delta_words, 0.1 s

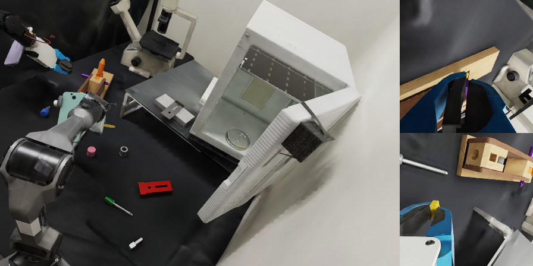R -87 759 716, -6 79 61, -14 -62 77, 8. L -281 775 994, 45 73 51, -5 -55 83, 0. Camera 867, 26 66 71, 93 -37 0

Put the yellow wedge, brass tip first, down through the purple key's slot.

R left 1 up 14 away 26 tipaway 5 cw 9 tipleft 8 close 8 L right 0 tipaway 0
